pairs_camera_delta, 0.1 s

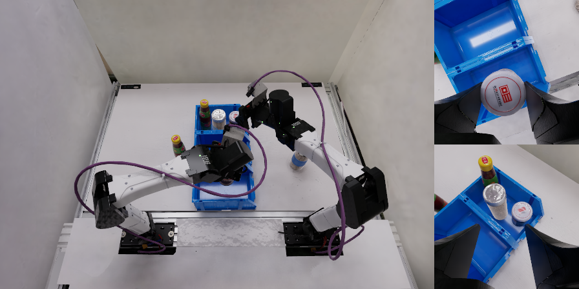R 99 -116 889, -63 -41 67, 74 -58 34, 71. L 36 73 815, 26 -16 95, 93 29 -20, 62. Camera 950, -3 -51 -86

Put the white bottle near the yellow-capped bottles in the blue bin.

R: position x=+34 y=+39 z=+22 rotation rx=-7.9 ry=+6.1 rz=+0.4 grip=+3 | L: position x=+16 y=-19 z=-15 rotation rx=+3.9 ry=+2.2 rz=-2.5 grip=-40
